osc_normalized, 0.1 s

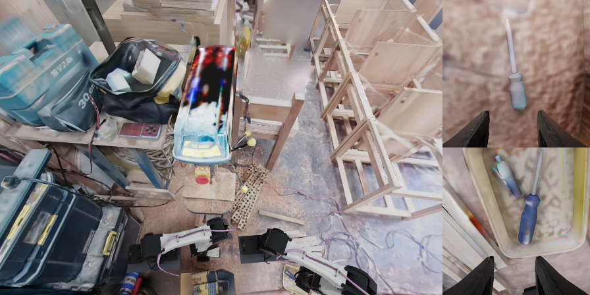R -126 -462 136, 13 -3 -99, -81 57 -12, 32. L 19 41 62, -11 -17 -98, -99 8 10, 37. Camera -108 -44 1403, 55 -3 -83, -7 -100 0

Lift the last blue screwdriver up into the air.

[0.000, 0.000, 0.000, 0.000, 0.000, 0.000, 0.27, 0.000, 0.000, 0.000, 0.000, 0.000, 0.000, 0.18]
